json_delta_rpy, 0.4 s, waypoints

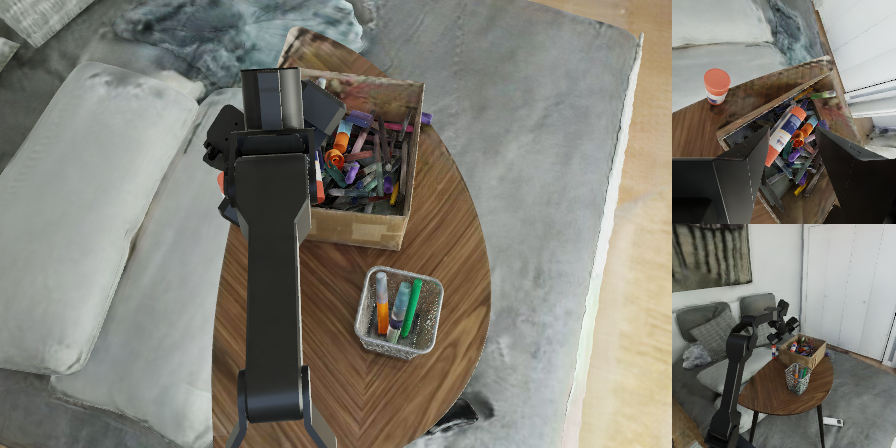R 543 134 170, 62 16 -77, 74 -44 51, 42. Camera 152 0 811, 43 7 -90, 17 -98 0

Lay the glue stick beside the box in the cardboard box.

{"arm": {"position": {"x": -31.4, "y": 29.0, "z": 13.0}, "rotation": {"roll": -39.3, "pitch": -2.8, "yaw": 37.5}, "grip": 0.48}}
